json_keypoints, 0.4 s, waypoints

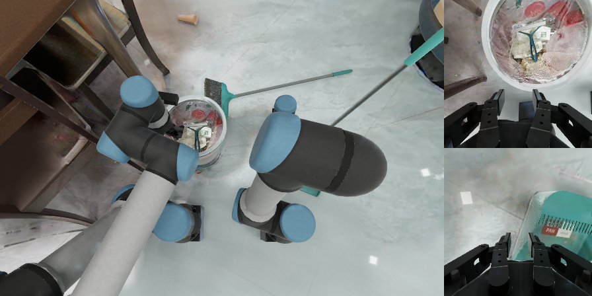R 349 -221 129, -15 -13 -98, -14 -98 16, 27. L 284 222 395, 2 -1 -100, -18 -98 0, 42. Camera -5 29 1139, 31 1 -95, 0 -100 -1
{"right": {"points": [367.5, -204.5, 246.9, 352.6, -197.5, 125.7, 346.1, -243.8, 133.1]}, "left": {"points": [281.7, 222.9, 515.2, 278.0, 191.8, 395.3, 289.0, 252.7, 395.1]}}

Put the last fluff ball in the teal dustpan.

{"right": {"points": [528.2, -122.3, 242.7, 519.7, -100.9, 122.6, 512.1, -147.7, 124.2]}, "left": {"points": [281.9, 222.7, 514.9, 278.0, 191.9, 395.0, 289.0, 252.6, 394.9]}}
